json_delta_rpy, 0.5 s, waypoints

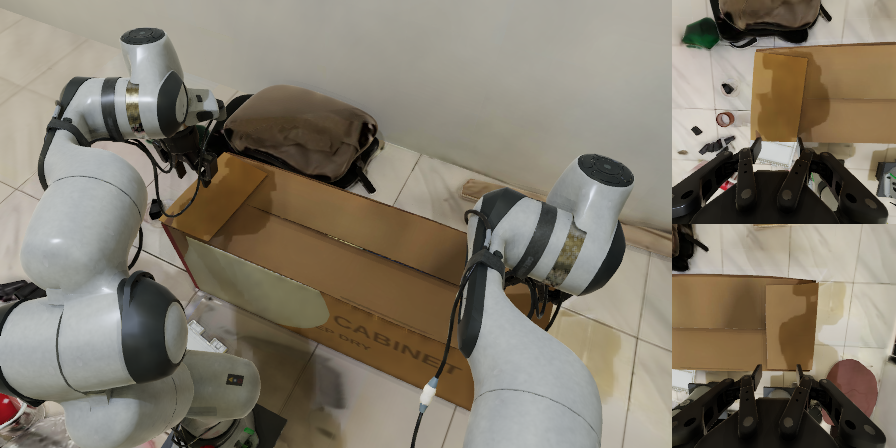R 394 -242 483, -1 0 -100, 4 -100 0, 59. L 365 465 486, 0 1 -100, 3 -100 -1, 61. Camera -109 -115 1282, 52 25 -82, 44 -90 0

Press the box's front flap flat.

{"right": {"position": {"x": -0.5, "y": 0.0, "z": -0.9}, "rotation": {"roll": 0.0, "pitch": 0.1, "yaw": 0.0}}, "left": {"position": {"x": -0.9, "y": -0.6, "z": -1.8}, "rotation": {"roll": -0.1, "pitch": 0.2, "yaw": 0.0}, "grip": 0.67}}
